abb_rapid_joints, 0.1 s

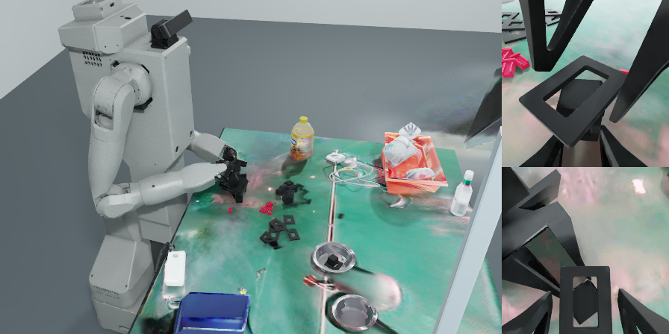R joints 12 -10 34 114 51 -40 70, 318 97 64, 9 56 -82, 99 -16 0, 54. L joints -36 6 5 -108 -11 -7 57, 307 116 14, 47 -80 -36, -86 -51 -1, 29. Camera 905 -1469 1324, -27 78 -56, 95 32 0
T_ROB_R: MoveAbsJ [11.8,-9.7,34.0,114.1,50.6,-40.3,69.9], vmax, fine, tool0;
T_ROB_R: g_MoveTo 53.7;
T_ROB_L: MoveAbsJ [-35.5,5.7,5.3,-107.6,-11.1,-6.8,57.4], vmax, fine, tool0;
T_ROB_L: g_MoveTo 29.4;

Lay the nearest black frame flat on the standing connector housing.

T_ROB_R: MoveAbsJ [11.9,-10.2,33.3,117.1,52.3,-41.5,73.4], vmax, fine, tool0;
T_ROB_R: g_MoveTo 54.0;
T_ROB_L: g_MoveTo 45.8;
